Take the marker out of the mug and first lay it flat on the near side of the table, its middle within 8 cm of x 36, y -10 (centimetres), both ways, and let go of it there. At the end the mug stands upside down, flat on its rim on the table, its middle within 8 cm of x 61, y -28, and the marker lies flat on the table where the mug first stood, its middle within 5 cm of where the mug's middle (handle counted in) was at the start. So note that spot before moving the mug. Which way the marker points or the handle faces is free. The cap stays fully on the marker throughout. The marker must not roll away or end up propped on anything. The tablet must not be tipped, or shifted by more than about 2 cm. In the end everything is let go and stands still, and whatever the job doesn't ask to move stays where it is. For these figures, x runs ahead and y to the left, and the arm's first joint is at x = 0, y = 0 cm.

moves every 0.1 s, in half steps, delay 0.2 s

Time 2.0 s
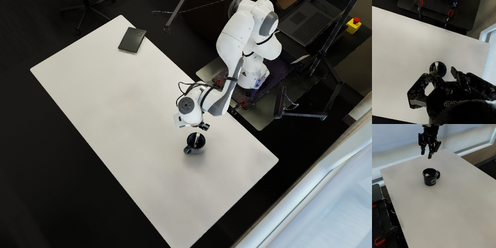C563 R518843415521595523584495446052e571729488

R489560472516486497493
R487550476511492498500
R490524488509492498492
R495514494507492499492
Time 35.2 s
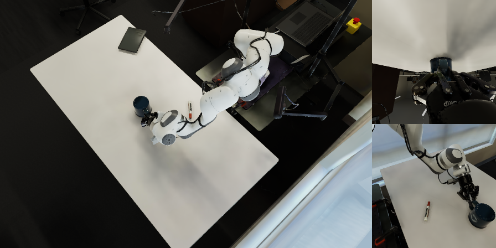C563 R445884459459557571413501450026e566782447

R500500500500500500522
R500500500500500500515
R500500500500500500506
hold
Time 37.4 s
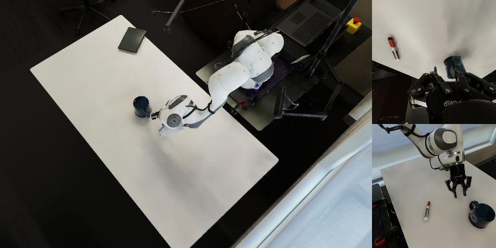C563 R468869457476581553406494466049e576751458

R550500520479508494500
R548494522479508494500
R555504521476512494500
R554510519479508494500
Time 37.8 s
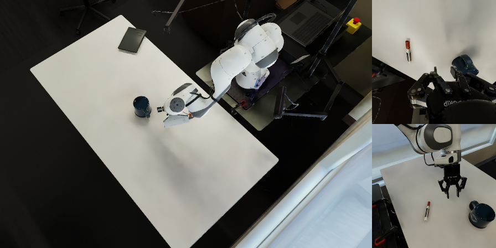C563 R477868461483589543404494474049e578740468

R551506522479508494500
R557512520476510494500
R557514520476510494500
R555510524476508494500
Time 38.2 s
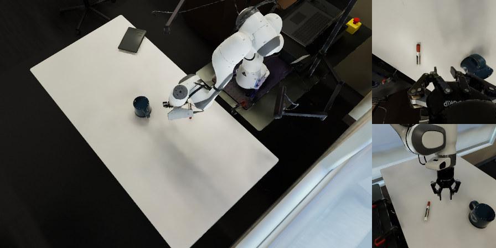C563 R487870465489594531402494482049e578733477

R551510519479510494500
R553512518479508494500
R530508511487504498500
R522504507489504496500
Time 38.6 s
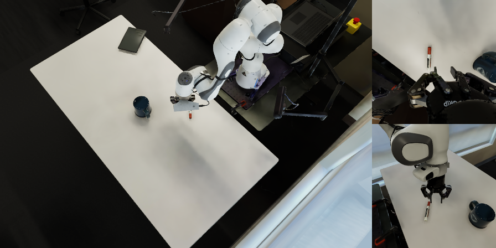C563 R499873470495599515400497491049e578726489

R525504505489504496500
R531506508489504496500
R522504507490504498500
R518504503493502498500
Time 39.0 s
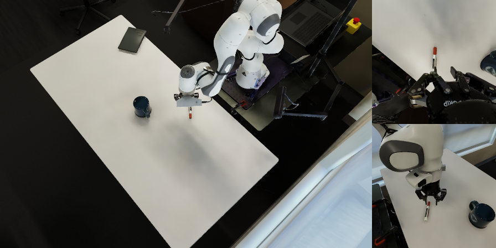C563 R504874472498600507400498495049e578724495

R515504502493502498500
R517502504493502498500
R515502502493502498500
R515502502494502500500
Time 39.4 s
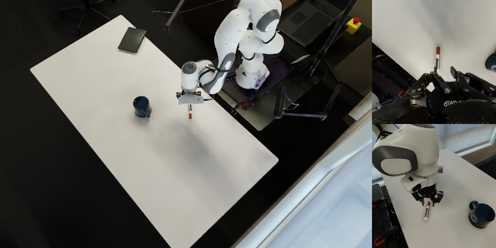C563 R507875473499600503400500497049e578723498

R511502501
R507500499
R503498497
R502498496
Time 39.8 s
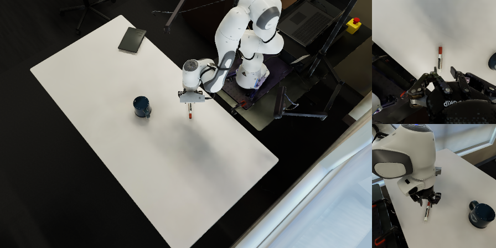C563 R509875474500600501400500498049e578722500

hold
hold
hold
hold
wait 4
